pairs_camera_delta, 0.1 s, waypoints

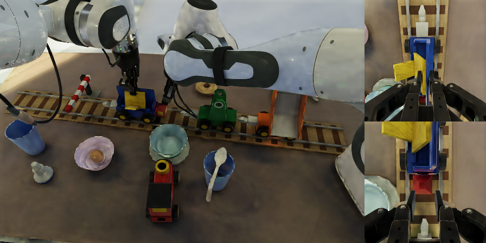R -52 -75 835, -28 57 78, 17 -77 62, 28. L -159 -103 840, 2 66 75, 18 -74 64, 16. Camera 705, -3 -63 -77

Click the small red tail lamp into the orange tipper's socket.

R: position x=-3 y=+6 z=+5 rotation rx=-0.5 ry=-0.2 rz=+0.0 grip=+24 | L: position x=+0 y=+0 z=-1 rotation rx=-0.1 ry=-0.2 rz=-0.3 grip=-16
